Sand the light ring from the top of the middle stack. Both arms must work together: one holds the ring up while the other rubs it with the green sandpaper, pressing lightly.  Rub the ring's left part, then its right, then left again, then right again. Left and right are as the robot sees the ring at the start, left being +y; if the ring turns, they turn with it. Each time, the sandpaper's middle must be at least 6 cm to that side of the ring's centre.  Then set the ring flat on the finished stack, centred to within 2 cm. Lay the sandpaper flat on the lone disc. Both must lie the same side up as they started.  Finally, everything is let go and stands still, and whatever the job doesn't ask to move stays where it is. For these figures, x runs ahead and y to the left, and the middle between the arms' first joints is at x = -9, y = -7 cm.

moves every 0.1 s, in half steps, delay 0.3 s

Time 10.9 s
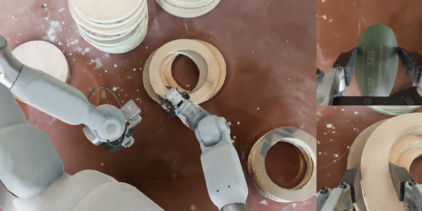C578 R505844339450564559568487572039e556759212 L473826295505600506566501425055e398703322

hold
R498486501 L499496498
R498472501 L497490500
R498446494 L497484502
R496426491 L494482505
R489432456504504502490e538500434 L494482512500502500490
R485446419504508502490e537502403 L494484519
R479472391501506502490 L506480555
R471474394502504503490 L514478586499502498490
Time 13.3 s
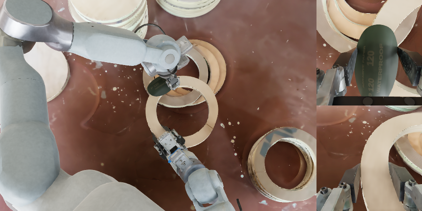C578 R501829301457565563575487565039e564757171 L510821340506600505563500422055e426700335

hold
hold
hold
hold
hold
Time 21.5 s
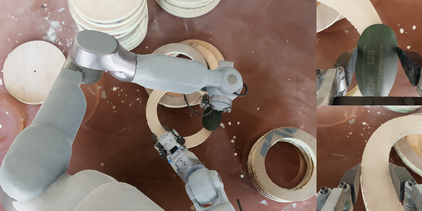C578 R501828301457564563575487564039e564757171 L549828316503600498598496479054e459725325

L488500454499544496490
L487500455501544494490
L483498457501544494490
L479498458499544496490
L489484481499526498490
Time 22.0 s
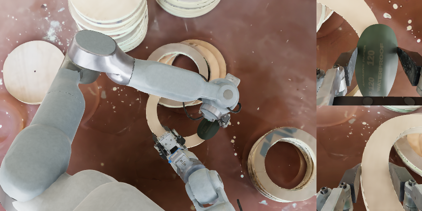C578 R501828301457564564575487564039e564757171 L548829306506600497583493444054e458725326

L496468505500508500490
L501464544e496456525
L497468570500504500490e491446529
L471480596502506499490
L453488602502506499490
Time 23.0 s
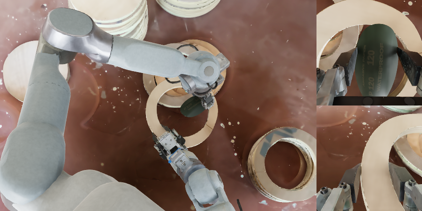C578 R501828301457564564575487564039e564757171 L535821324508600495563491423054e445710334

L429506545501504502490
L451508524e488460507
L466506515500504500490e499466506
L484502509
L492500503
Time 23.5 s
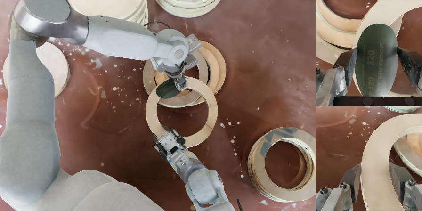C578 R501828301457564564575487564039e564757171 L516823338508600495560491420054e435696337

hold
hold
L500506500508500511490
L500510500517502523490
L509514496511508514490e571486505
L508518501502510503490e552480504
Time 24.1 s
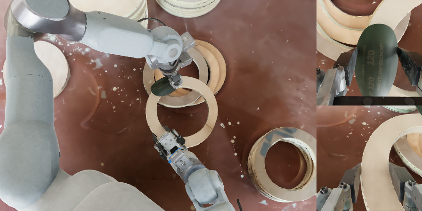C578 R501828301457564564575487564039e564757171 L512824340507600497559494420054e436692338

L496516511
L496512505
L485506494501482502490e510486503
L469504488504464502490e497484502
L458502484505460504490
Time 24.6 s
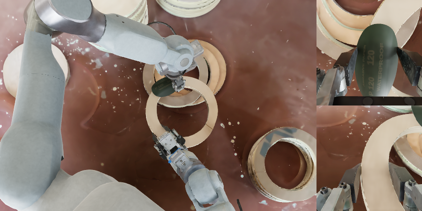C578 R501828301457564564575487564039e564757171 L513827340499600502555502417054e446690339

L457502475502458503490
R502498503 L459502468501458502490
R502498503 L464504465501458502490
L466504461501458502490
L469502458500460503490e456536491
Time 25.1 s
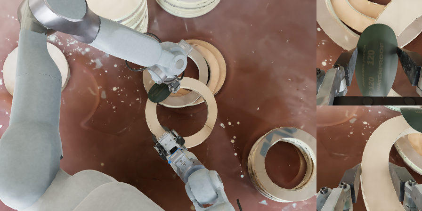C578 R501828301457564563575487565039e564757171 L507827337497600505580505440054e443689339

L480496473500480503490e461532491
L498490487497498500490
L526494518496536498490
R496500498 L546498546494568499490
R496502498 L558504554494578499490e550498503
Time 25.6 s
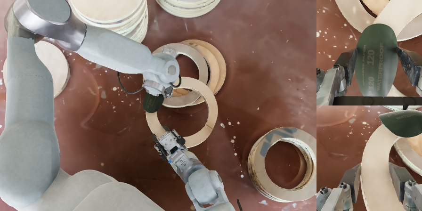C578 R501828301457564564575487564039e564757171 L501827331495600505593507465054e435694338

R496502498 L560508550496578498490e558498502
R498502497 L537514527497544500490
L511514514500514503490
L483512497501484502490
L466506491504464502490e492484503
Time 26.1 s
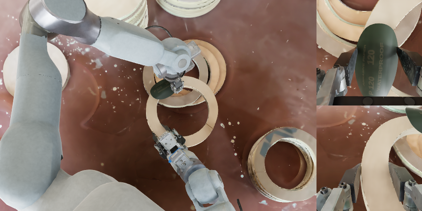C578 R501828301457564564575487564039e564757171 L513828339499600502558502419054e443692339

L455504486505458504490e484484502
R504496505 L453502483504460505490
R505498504 L454504472502458503490
R505498504 L458504467502458503490
R504498502 L461504461502460503490
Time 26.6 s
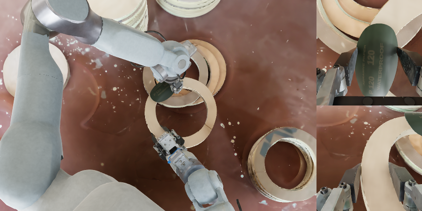C578 R500828301456564563575487565039e564757171 L509829338498600504575504433054e444691339

L466504461501460502490
L486488471500476503490e466528491
L505474486497494502490e474522492
L554470500497498500490
R494506495 L587470510500496500490
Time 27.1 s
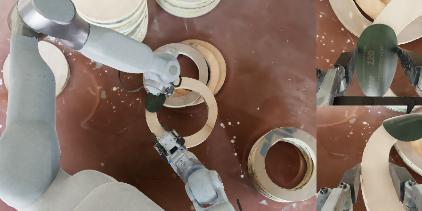C578 R501828301457564563575487564039e564757171 L502828332495600506593507464054e437694338

R494506495 L614478500502496499490e568540494
R496504495 L618486492502494499490e569560486
L614500466499492498490
L606502459499490498490
L589504456500492500490e567556470
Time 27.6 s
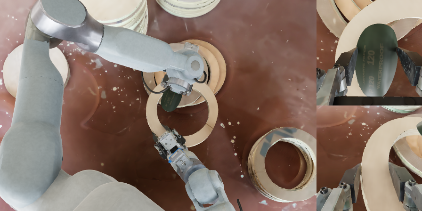C578 R501828301457564564576487564039e564757171 L518822331494600506594508468054e445700337

L581504455500492500490e557564466
L566508451497492500490
L557506460
L535506477500496500490
L521508482e514530482
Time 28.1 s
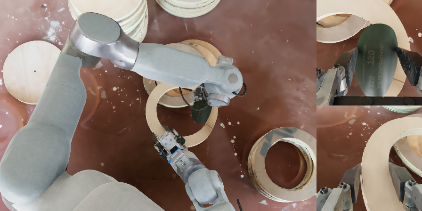C578 R501828301457564564575487564039e564757171 L542823321494600505596507474053e462713331

L507506492e502526486
L503504490
hold
hold
hold
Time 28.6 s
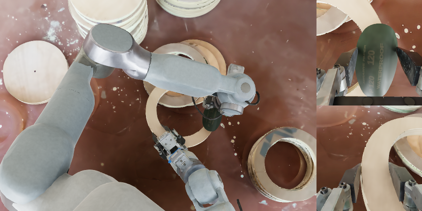C578 R501828301457564564575487564039e564757171 L549824316494600505597507477053e468718327

L500514500496496498490
L500528503491492494490
L496530505493490498490
L493524510498490501490e490528487
L501516502e495526486
L499512496
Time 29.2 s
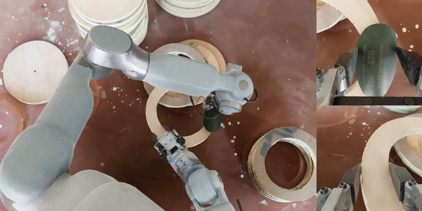C578 R501828301457564564575487564039e564757171 L549827316496600501598504479053e467720326

L501506482499518498490
L499504466498536497490
R498496504 L497502455495542496490
R498496504 L494500455496544498490
R498496504 L489500456498544497490e488502501
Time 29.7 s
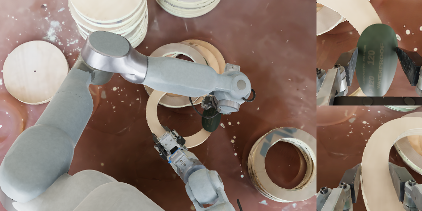C578 R501829301457565563575487564039e564757171 L549830315496600501597504474053e466723325

R498496504 L486500454498544497490e485500504
R500498503 L480502453495542496490
L479500455495544496490
L488494474497524500490
L497488490498502501490
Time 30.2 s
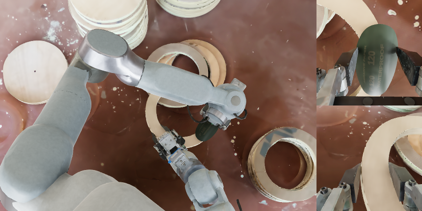C578 R501828301457564563575487564039e564757171 L547830306499600501580501439053e464723326

L513492528501464502490e511492502
L527498557502432503490e517506493
L522506581506420505490
L513510578505418506490
L502516546502450503490
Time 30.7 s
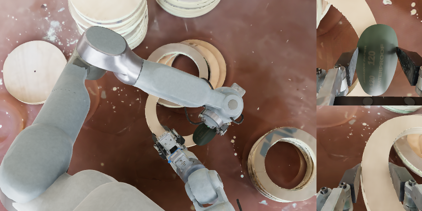C578 R501828301457564564575487564039e564757171 L546829304499600499581500442052e464721327

L503516520500482500490e499520488
L501512484499514498490e496514491
L499504466499534498490
L497500452496542498490
L493500453496544498490
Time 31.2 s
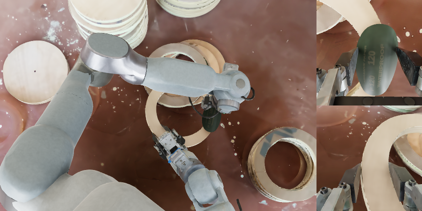C578 R501828301457564563575487564039e564757171 L549831317496600501598504480052e466725324

L489500458498544497490
L486500458498544497490
L482500459496542498490
L481500457495542496490
L486500471498526497490
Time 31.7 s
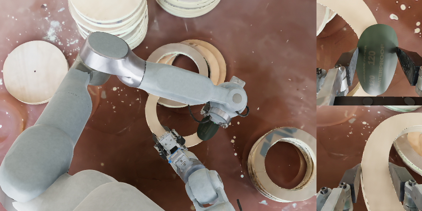C578 R501828301457564563575487564039e564757171 L547831307498600501584502446052e465724325

L491500484497508500490
L498500494
hold
hold
hold
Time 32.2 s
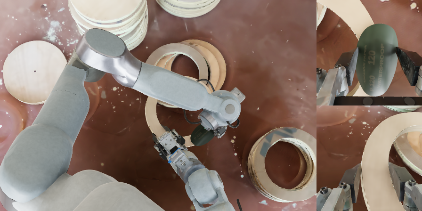C578 R501828301457564563575487564039e564757171 L545831301500600499569499428052e463722326

L499482506
L501462514
L488434544503498500490
L473418565503494498490
L449432580503494498490e434434539
L432450580503496498490e425436533
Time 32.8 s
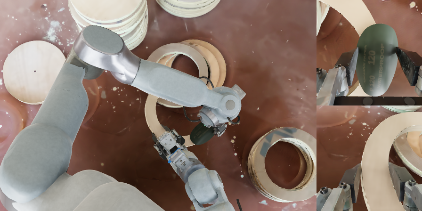C578 R501828301457564564575487564039e564757171 L543826303499600498570499428052e460720328

R511498494 L417472579503496500490
R521494492 L412486575503496500490
R540488483500504497490 L406496567503496500490
R552482479500506497490 L402500563502494499490
R566482468499508498490 L396504552
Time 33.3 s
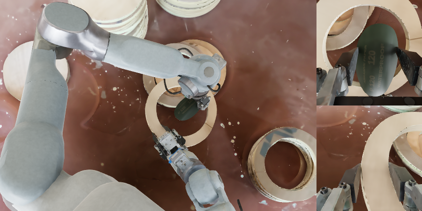C578 R502828301457564564575487564039e565756170 L528814322500600500573499432052e443707335

R577482463499508498490 L392508543501496502490
R583486461500508497490 L387512529501494502490e413464483
R584486463500508497490 L388514523e413462477
R583490461499508496490 L383514517502496499490
R583492461499508496490 L383516510502494499490
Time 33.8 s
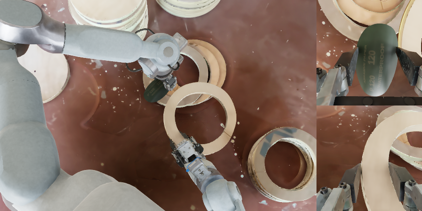C578 R518824294462565566579485560039e572750161 L502815336501600501576500435052e419700333

R581494462499508498490 L380520496
R586496461499508498490e512462456 L382520492501496502490
R586496461499508496490e511462457 L384522488500494500490
R585498460499510496490 L383522487
R585498460499510496490 L381522491501494502490
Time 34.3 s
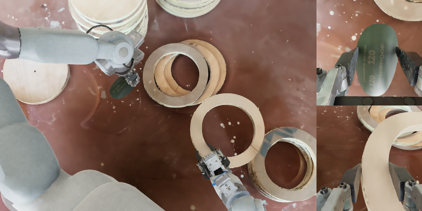C578 R539822285469566568582483554039e579740151 L473819340502600503579500438052e397692324

R586500459499508496490 L382524495501494502490
R588504457498508497490 L384526501500494500490
R591510458498510497490 L378526510501492502490
R589514459498510497490 L378526523502492503490
R588516457498508497490 L381526528501492502490
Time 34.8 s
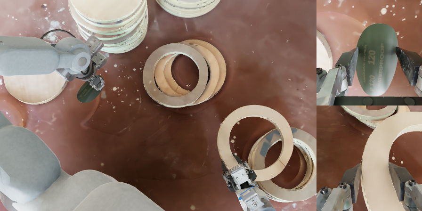C578 R560820276476567570585480548039e582730142 L445824338503600503581499441052e382685313

R579520462498508497490 L385526543503490500490
R569522466498508497490 L384526551504488502490
R551524472498506497490 L390530564504490502490
R543526478 L394532569504490502490
R530524483 L401546571504490502490
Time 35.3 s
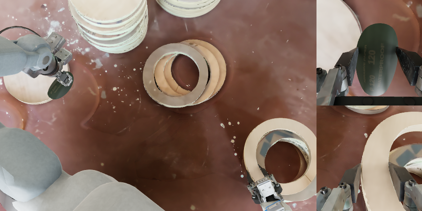C578 R580823268482568572588478542039e585723138 L418831344504600504585499447052e377681307

R523522488 L403556567502492503490
R515516494500502500490e489512498 L420560549502494503490
R509512496e489512498 L434558539502496503490
R505508496 L455552521
R504504495 L467542517e519546509
